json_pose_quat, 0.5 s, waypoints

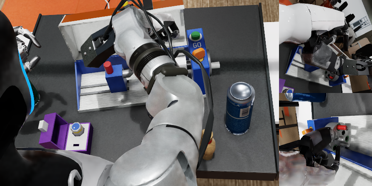R 416 -88 91, -12 -29 -95, 97 15 -17, 20, tips 11 86 182, 0 122 181, -11 83 117, -28 85 117, -46 87 119. L 304 117 256, 9 -99 -8, -91 -5 -40, 16, tips 6 -87 181, -4 -121 179, -16 -83 118, -33 -83 117, -51 -87 118. Camera -117 -199 740, 55 19 -81, 11 -98 -16
{"right": {"position": [0.416, -0.088, 0.091], "rotation": [0.045, 0.633, 0.758, -0.151], "gripper": 0.020, "thumb": [0.011, 0.086, 0.182], "index": [0.000, 0.122, 0.181], "middle": [-0.011, 0.083, 0.117], "ring": [-0.028, 0.085, 0.117], "little": [-0.046, 0.087, 0.119]}, "left": {"position": [0.304, 0.117, 0.256], "rotation": [0.345, 0.427, -0.598, 0.585], "gripper": 0.016, "thumb": [0.006, -0.087, 0.181], "index": [-0.004, -0.121, 0.179], "middle": [-0.016, -0.083, 0.118], "ring": [-0.033, -0.083, 0.117], "little": [-0.051, -0.087, 0.118]}}

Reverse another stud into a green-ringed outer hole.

{"right": {"position": [0.412, -0.093, 0.073], "rotation": [0.065, 0.640, 0.756, -0.121], "gripper": 0.018}, "left": {"gripper": 0.021, "thumb": [0.006, -0.088, 0.181], "index": [-0.004, -0.120, 0.178]}}
